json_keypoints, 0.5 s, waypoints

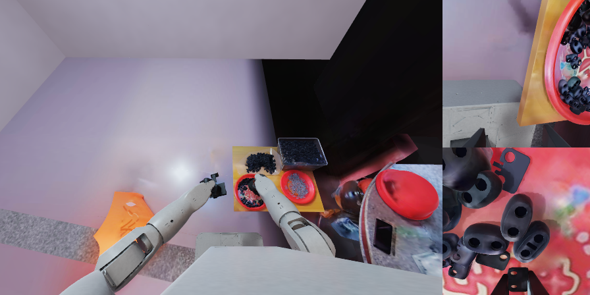R 436 -169 16, 0 -2 -100, -75 -67 1, 13. L 397 52 122, 7 -37 -93, 17 -91 38, 38. Base. Camera 161 59 1106, 49 0 -87, 0 -100 0
{"right": {"points": [436.0, -166.4, 135.7, 448.4, -158.2, 15.5, 424.0, -180.0, 16.0]}, "left": {"points": [389.2, 96.8, 233.1, 402.0, 26.0, 132.8, 392.3, 78.5, 111.1]}, "base": [0.0, 0.0, 0.000]}

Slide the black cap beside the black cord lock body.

{"right": {"points": [441.7, -157.8, 154.5, 452.9, -150.9, 34.4, 431.5, -170.0, 34.7]}, "left": {"points": [390.0, 96.2, 233.6, 403.0, 24.9, 133.5, 393.1, 78.2, 111.4]}}
